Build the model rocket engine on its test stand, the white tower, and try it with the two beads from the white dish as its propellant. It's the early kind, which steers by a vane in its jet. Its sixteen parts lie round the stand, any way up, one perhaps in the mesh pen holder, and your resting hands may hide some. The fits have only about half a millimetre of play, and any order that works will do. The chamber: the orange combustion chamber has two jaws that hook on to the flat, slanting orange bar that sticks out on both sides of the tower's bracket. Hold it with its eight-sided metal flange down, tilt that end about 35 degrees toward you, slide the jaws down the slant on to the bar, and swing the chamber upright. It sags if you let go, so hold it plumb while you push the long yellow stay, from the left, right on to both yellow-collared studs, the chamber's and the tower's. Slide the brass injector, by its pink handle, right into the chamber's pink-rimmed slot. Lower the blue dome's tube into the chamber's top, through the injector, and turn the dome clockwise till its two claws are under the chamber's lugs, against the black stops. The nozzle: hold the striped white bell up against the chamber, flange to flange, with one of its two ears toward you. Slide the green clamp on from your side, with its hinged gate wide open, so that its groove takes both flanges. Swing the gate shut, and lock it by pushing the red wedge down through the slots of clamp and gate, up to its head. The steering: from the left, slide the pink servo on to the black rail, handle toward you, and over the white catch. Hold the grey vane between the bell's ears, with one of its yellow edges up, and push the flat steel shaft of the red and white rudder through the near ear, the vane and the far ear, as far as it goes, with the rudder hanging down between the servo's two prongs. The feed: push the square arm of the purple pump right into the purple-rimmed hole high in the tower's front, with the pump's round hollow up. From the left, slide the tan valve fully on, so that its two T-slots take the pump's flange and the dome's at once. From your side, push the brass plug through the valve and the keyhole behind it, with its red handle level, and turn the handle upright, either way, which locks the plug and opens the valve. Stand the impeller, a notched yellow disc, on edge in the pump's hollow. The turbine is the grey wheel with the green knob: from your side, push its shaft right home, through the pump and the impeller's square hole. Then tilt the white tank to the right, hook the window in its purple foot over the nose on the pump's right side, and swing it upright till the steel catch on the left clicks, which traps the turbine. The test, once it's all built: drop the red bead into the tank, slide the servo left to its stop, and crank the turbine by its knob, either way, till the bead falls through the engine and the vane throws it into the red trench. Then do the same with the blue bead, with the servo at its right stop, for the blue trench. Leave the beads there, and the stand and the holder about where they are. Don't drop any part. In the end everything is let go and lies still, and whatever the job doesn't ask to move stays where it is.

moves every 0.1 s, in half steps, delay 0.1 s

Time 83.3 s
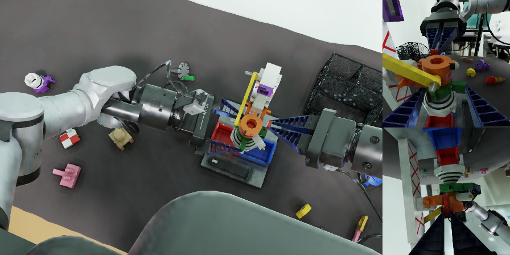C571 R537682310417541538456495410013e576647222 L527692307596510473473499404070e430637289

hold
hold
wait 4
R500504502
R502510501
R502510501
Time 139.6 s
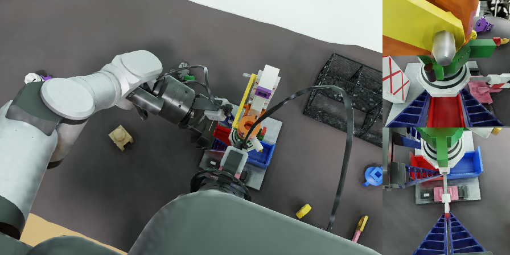C571 R517710286519585549592502461006e562650228 L527713309582545465461499408049e446633293

R507500513
R504500509
R503500505
R503500505
R504500507e510488514
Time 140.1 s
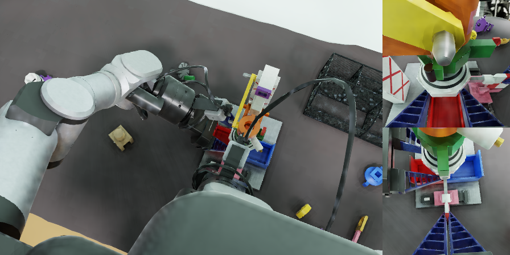C571 R518710288519586548592501461006e564648231 L527713309582545465461499408049e446633293

R504500509e511486518
R503500505
hold
hold
hold
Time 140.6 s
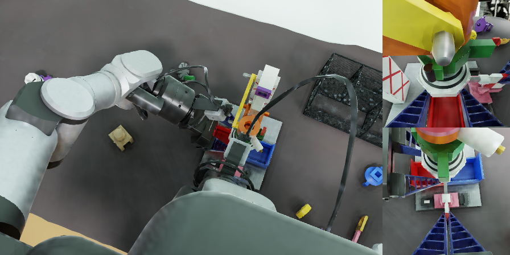C571 R518710289519586548592501461006e565646233 L527713309582545465461499408049e446633293

R503500505
R505500511
R505500513
R505500513499500502494
R504500509e510486514
R504500507e508486516
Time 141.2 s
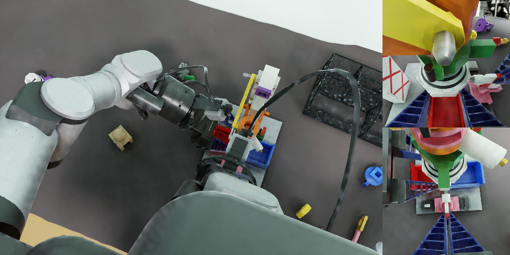C571 R519710292518586547592502461006e565645234 L527713309582545465461499408049e446633293

R503500505
R504500507
R504500507
R503500505
Re502494508
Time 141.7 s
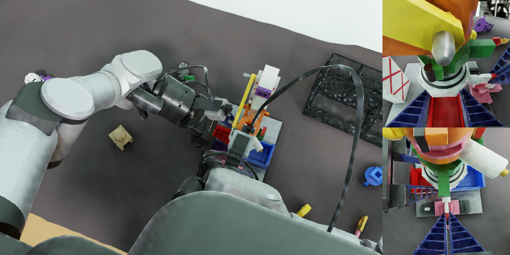C571 R520710293518586547592502462006e566643236 L527713309582545465461499408049e446633293

Re502494508
hold
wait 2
R500502502
R501502504
R503500505
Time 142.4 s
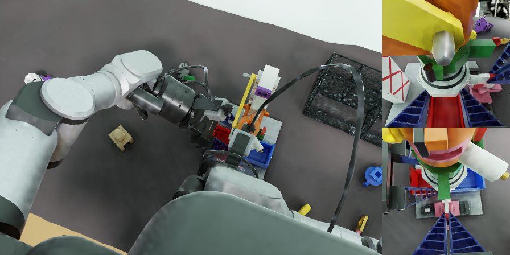C571 R520710294518586548592502461006e567643237 L527713309582545465461499408049e446633293

R504500507
R503500505
Re504492507
Re504492507
hold
